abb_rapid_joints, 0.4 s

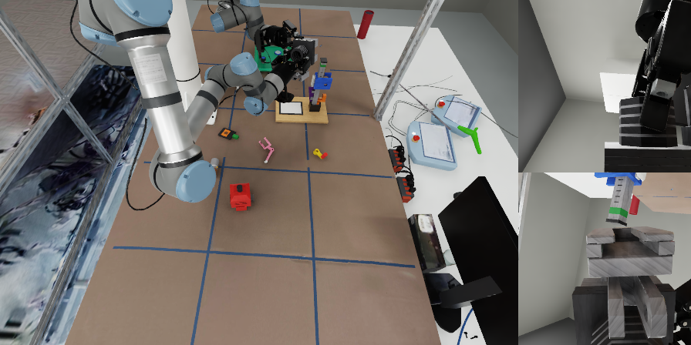R joints 40 -73 126 -190 274 13, 512 -149 431, 51 85 13, -82 52 -23, 72. L joints -23 -139 -107 12 -299 -105, 512 -81 440, 65 -71 26, 12 -24 -96, 26. Camera 410 -1103 1005, -3 57 -82, 100 6 1
T_ROB_R: MoveAbsJ [40.1,-72.6,125.8,-190.0,274.4,13.1], vmax, fine, tool0;
T_ROB_R: g_MoveTo 71.9;
T_ROB_L: MoveAbsJ [-23.3,-138.7,-106.5,12.2,-299.5,-105.1], vmax, fine, tool0;
T_ROB_L: g_MoveTo 26.2;

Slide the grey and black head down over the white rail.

T_ROB_R: MoveAbsJ [40.1,-73.9,126.5,-189.5,274.3,13.0], vmax, fine, tool0;
T_ROB_R: g_MoveTo 72.3;
T_ROB_L: MoveAbsJ [-23.4,-138.7,-106.5,12.2,-299.5,-105.1], vmax, fine, tool0;
T_ROB_L: g_MoveTo 0.0;
